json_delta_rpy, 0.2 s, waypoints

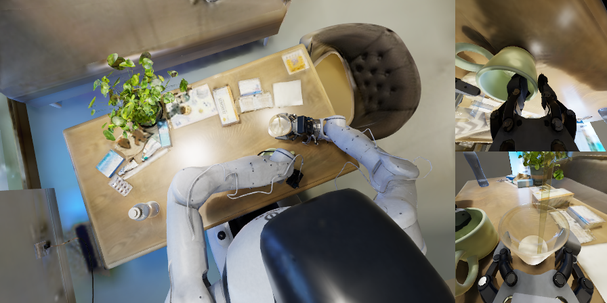R 383 -212 64, 42 90 -11, 91 -43 0, 92. L 230 -104 64, 0 1 -100, -59 80 1, 17. Camera 247 65 1136, 10 -4 -99, -37 -93 0

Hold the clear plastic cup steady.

{"right": {"position": {"x": 0.2, "y": -0.2, "z": 0.3}, "grip": 0.73}, "left": {"position": {"x": -1.3, "y": 0.2, "z": -1.0}, "rotation": {"roll": 0.0, "pitch": 0.0, "yaw": -0.4}, "grip": 0.38}}
